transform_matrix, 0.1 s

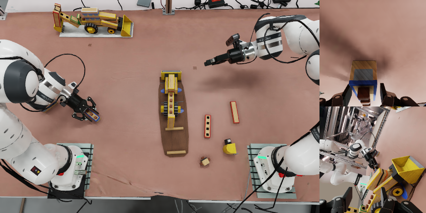R 475 -193 181, -22 97 -12, 35 -4 -94, 53. L 235 428 23, -42 -57 -71, 80 -60 0, 53. Camera -49 27 1057, 31 3 -95, 0 -100 -3
right matrix: 0.910 0.351 -0.222 0.475 0.251 -0.038 0.967 -0.193 0.331 -0.936 -0.122 0.181; gripper: 0.053
left matrix: 0.423 0.802 -0.422 0.235 0.564 -0.597 -0.570 0.428 -0.709 0.004 -0.705 0.023; gripper: 0.053

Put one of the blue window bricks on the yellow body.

left matrix: 0.423 0.802 -0.421 0.235 0.564 -0.597 -0.570 0.428 -0.709 0.004 -0.705 0.023; gripper: 0.014
